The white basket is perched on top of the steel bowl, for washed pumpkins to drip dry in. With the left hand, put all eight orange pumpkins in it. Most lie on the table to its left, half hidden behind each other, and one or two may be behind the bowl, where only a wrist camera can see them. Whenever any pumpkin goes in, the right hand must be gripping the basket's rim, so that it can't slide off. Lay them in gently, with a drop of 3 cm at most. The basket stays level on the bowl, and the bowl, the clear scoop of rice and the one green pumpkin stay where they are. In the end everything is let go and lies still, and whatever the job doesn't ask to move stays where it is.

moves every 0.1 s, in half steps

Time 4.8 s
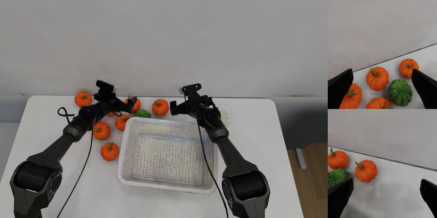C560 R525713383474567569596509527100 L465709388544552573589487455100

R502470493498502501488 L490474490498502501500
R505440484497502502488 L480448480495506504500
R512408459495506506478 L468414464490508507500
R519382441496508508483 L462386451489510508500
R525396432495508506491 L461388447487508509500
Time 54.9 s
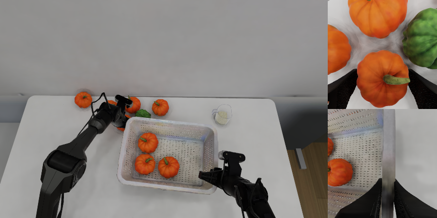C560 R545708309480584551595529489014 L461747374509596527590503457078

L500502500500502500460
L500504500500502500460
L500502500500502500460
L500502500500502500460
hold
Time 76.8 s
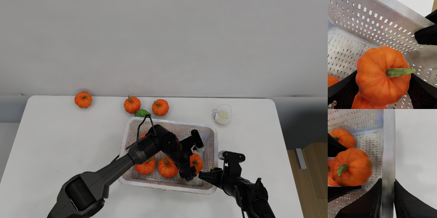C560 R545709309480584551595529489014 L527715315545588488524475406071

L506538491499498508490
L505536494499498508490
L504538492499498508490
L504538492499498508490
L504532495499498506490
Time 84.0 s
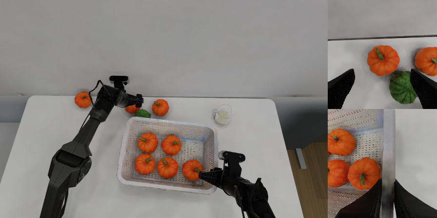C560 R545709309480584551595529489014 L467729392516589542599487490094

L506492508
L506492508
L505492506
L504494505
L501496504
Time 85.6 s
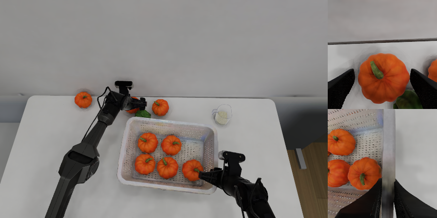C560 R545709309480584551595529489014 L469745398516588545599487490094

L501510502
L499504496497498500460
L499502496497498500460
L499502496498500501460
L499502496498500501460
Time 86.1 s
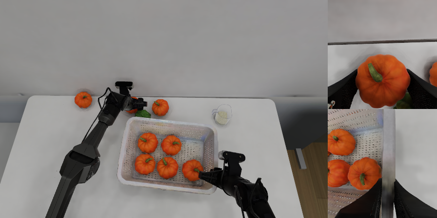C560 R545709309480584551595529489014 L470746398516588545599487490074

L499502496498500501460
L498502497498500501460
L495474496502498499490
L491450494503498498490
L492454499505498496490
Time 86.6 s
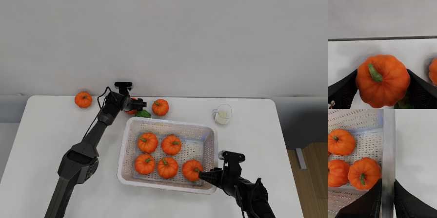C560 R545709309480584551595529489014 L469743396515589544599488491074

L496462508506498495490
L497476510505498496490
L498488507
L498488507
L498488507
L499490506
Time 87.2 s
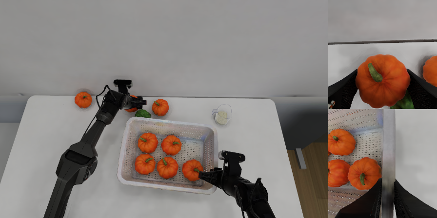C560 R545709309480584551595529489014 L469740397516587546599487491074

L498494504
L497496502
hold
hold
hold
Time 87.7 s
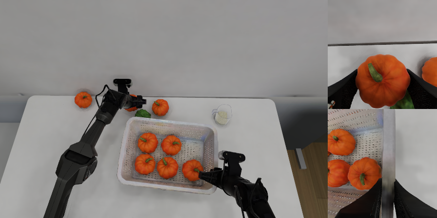C560 R545709309480584551595529489014 L469739397516587546599487491074

hold
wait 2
L502464496503504498490
L503426490506508495490
L509388481510514493490
L514364475512518493490
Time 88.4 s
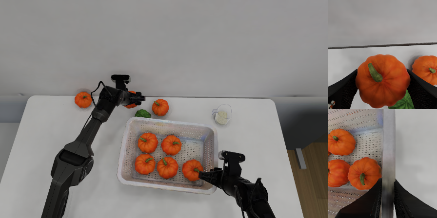C560 R545709309480584551595529489014 L470727396520585549598484487074

L524362462512522493490
L532370449511524495490
L545382437508526497490
L554390428506528498490
L570400416504530499490
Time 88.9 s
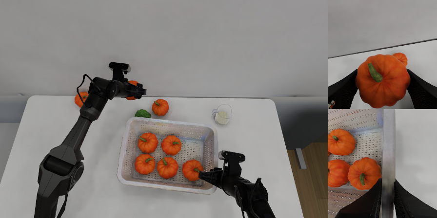C560 R545709309480584551595529489014 L476698387532580552594481472074

L580408409504532499490
L574430416504530499490
L568450423503526500490
L561462431501524502490
L547478448501518502490
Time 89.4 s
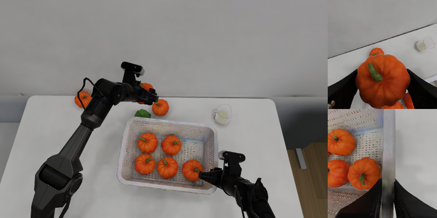C560 R545709309480584551595529489014 L489684373541577548588481456074

L548482447501518502490
L555480443501518502490
L562478432501522502490
L552486442501518502490
L553490444501518502490
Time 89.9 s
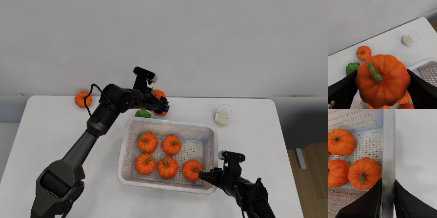C560 R545709309480584551595529489014 L499679362546577544583481447074

L558496440500518503490
L565502433500520503490
L551502445500518503490
L553508447501518504490
L555518447499518506490
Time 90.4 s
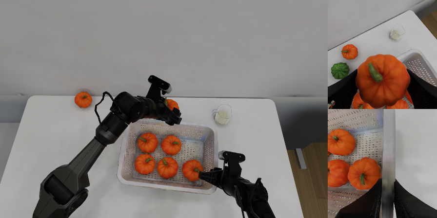C560 R545709309480584551595529489014 L510679352550577539577481439074

L564524438499520506490
L551524451499518506490
L550542456499516508490
L550558461498518511490
L560572456497520512490
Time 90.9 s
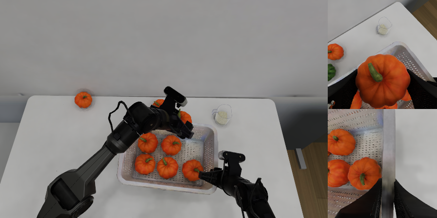C560 R545709309480584551595529489014 L520683342552579532570482431074

L550562466497516510490
L544568472497516510490
L542574479498518511490
L545584477498520511490
L539570479499516508490
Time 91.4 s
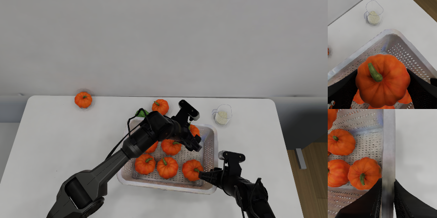C560 R545709309480584551595529489014 L527696337549584524564485425074

L535570484499516508490
L531574488499516508490
L530578490497516510490
L528570491499514508490
L521544492501510504490
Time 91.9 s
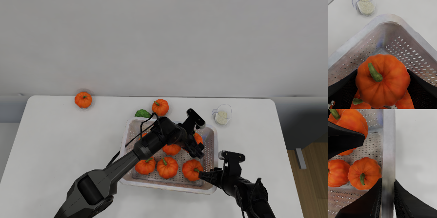C560 R545709309480584551595529489014 L531709335545588518559487420074

L516536491501510504490
L514532492501508504490
L514536492501508504490
L514536492499508506490
L512532493501508504490
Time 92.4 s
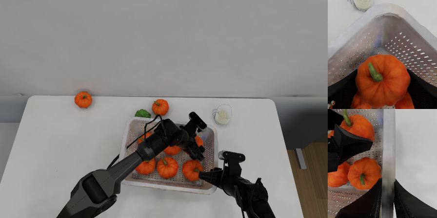C560 R545709309480584551595529489014 L532714335543589517557488419074

L511530492501508504490
L508528491501508504490
L508530491499508506490
L508528491501506504490
L508522491501506504490
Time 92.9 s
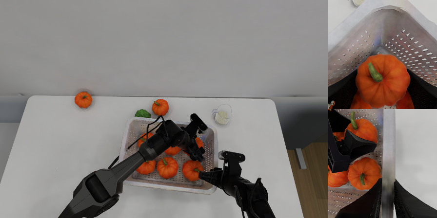C560 R545709309480584551595529489014 L532718335542589516556488418074

L507516490500506503490
L506514491
L504514492
L504512492
L504512492
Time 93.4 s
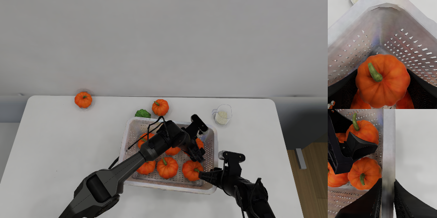C560 R545709309480584551595529489014 L533719335542590515554489417074

L504510495
L502506496
hold
hold
L500498500500500500514
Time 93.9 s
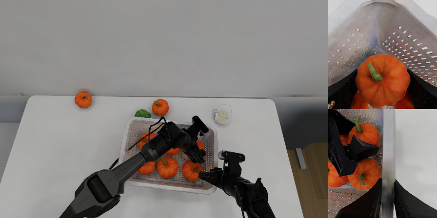C560 R545709309480584551595529489014 L533720334541590515554489416074

L500498500500500500511
L500498500500500500508
hold
hold
hold
hold
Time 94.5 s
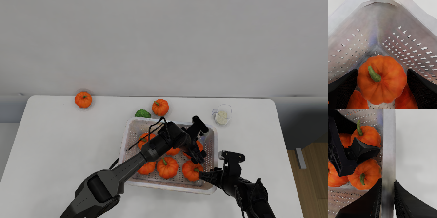C560 R545709309480584551595529489014 L533719334541590515554489416083

hold
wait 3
L487472499500496497500
L473442497501492494500
L451406501501486492500
L438378506503482488500
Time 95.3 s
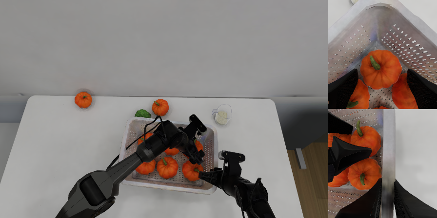C560 R545709309480584551595529489014 L529711332542589516555488417083

L420372516505476486514
L405380523505474489514
L391400530504474492509
L381416538505474494500
L387440538505476496500
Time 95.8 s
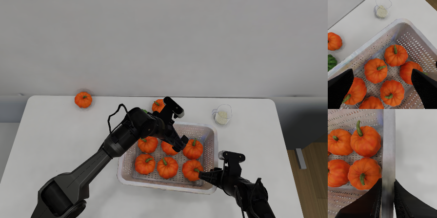C560 R545709309480584551595529489014 L511688338545585526566487426099

L398456537503478498500
L410466536504480499500
L435478526504486499500
L433482527503486498500
L425484533504484499500
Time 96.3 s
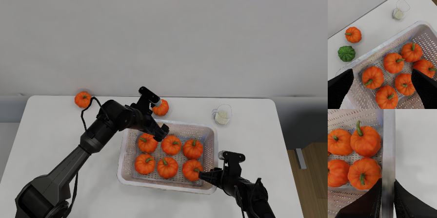C560 R545709309480584551595529489014 L495683343542585532574488434099

L417484539506482498500
L435484533505486496500
L435488533506486498500
L429492535506484498500
L421494538506482498500
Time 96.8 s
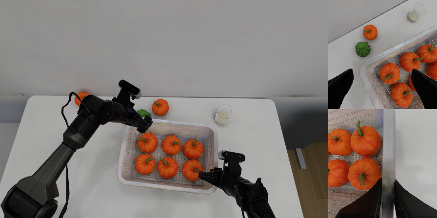C560 R545709309480584551595529489014 L481682350538585537581489442099

L436492532505486496500
L436496532506486495500
L432500535508484497500
L421502541508482497500
L438500533506486498500
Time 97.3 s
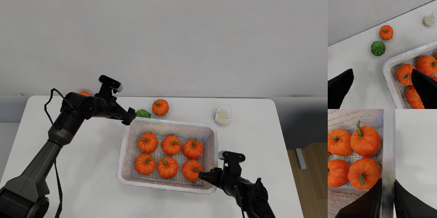C560 R545709309480584551595529489014 L467684357534584543587490451099

L438502533506486498500
L433506537506484498500
L425512540506482498500
L438508533506486498500
L439514535506486498500
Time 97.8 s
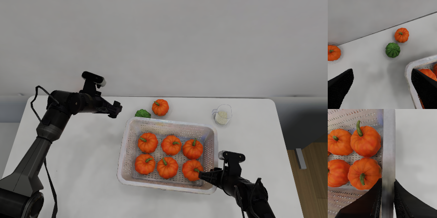C560 R545709309480584551595529489014 L454686364530583548591491459099

L436520537506484498500
L428528543504482499500
L440526537503486500500
L440532537503486500500
L437536539503486500500
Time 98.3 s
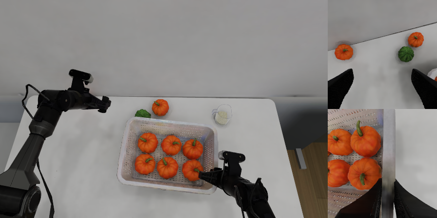C560 R545709309480584551595529489014 L442690371525582552594492468099

L429542545504482499500
L442534535502486499500
L443538534502486499500
L441542538504486499500
L433546547504484499500
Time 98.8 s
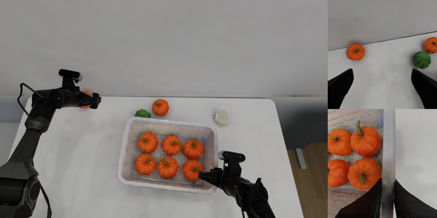C560 R545709309480584551595529489014 L431697378520581555597492476099

L444538536504486499500
L447542536503486500500
L448544541504486499500
L442552545504484499500
L448538538506488501500
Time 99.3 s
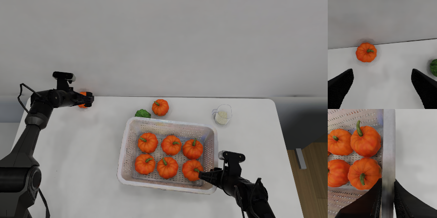C560 R545709309480584551595529489014 L421708385515581556599492485099

L454538539507488500500
L456544545507488500500
L455550550507488500500
L461542538506488501500
L470538534506490501500
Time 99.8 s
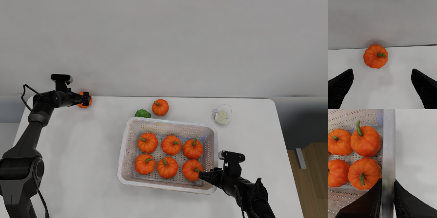C560 R545709309480584551595529489014 L415719392511581558599493490099

L478532531506492501500
L481528529506492501500
L481526524506492501500
L483520520506492501500
L484514519506494501500
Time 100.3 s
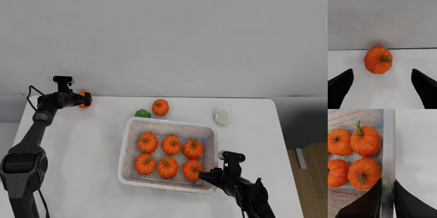C560 R545709309480584551595529489014 L413726395510581559600493493099

L485510516506494501500
L485508516506494501500
L485510516506494501500
L486510515506494501500
L487506512504496502500
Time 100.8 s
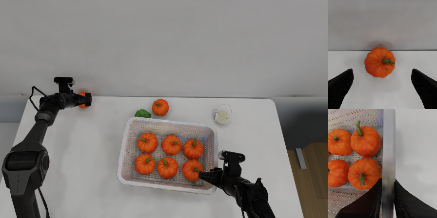C560 R545709309480584551595529489014 L413729397509580559600493495099

L488500511
L489496508
L489496505
L491496504
L491496504
L491496504
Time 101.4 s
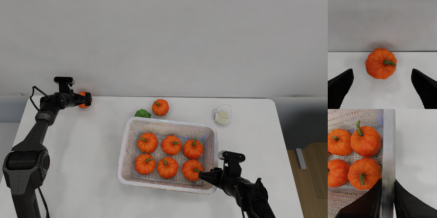C560 R545709309480584551595529489014 L412729398508580560600494495099

L492496503
L494498502
L496500501
hold
hold
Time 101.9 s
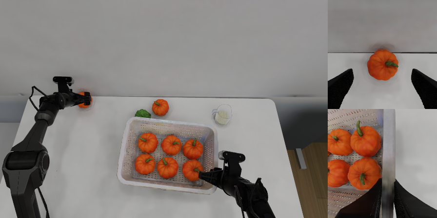C560 R545709309480584551595529489014 L411729398507579561600494496099

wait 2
L501528512
L503554525
L505562526
L507566527
L510560527
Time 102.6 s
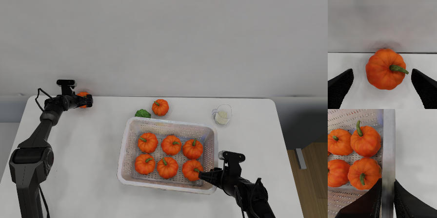C560 R545709309480584551595529489014 L410740402506580560600495497099

L510550527
L511538522
L511518515
L512504509
L514496505503502498460
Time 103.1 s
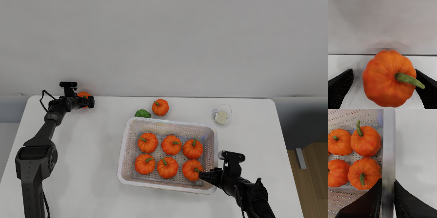C560 R545709309480584551595529489014 L410746405506580560600495497092

L512496503503502498460
L512498503502502499460
L513498501500502500460
L512500499499502498460
L509500498500502500460
